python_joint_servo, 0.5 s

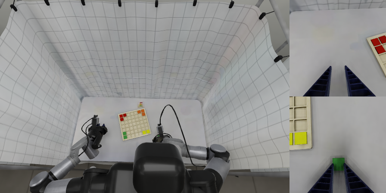R joints -38 -42 72 -120 -13 78 -16, 299 -90 12, 46 11 -88, 23 -97 0, 22. L joints 7 67 -24 -122 7 43 28, 369 340 72, 70 0 -71, 0 -100 -1, 30. Camera 58 14 1244, 42 1 -91, 2 -100 0
right.servo_j([-0.669, -0.733, 1.257, -2.100, -0.231, 1.362, -0.278])
right.gripper.move(0.022)
left.servo_j([0.114, 1.161, -0.422, -2.129, 0.130, 0.758, 0.486])
left.gripper.move(0.030)

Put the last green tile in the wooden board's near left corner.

right.servo_j([-0.745, -0.751, 1.249, -2.167, -0.329, 1.369, -0.384])
right.gripper.move(0.012)
left.gripper.move(0.029)
